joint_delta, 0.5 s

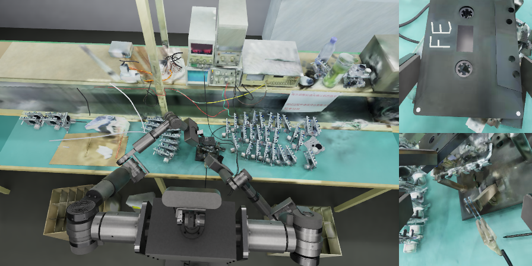R joints 124 -82 -129 -114 10 84 77, 448 -67 129, 73 33 -60, -19 -74 -64, 70. L joints -136 -98 139 -67 -52 75 31, 571 -9 113, 1 -59 -81, -99 -14 9, 63. Camera -120 -31 1351, 51 3 -86, 6 -100 0

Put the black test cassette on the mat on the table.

R500500500500500500500501 L541556549280633524206489
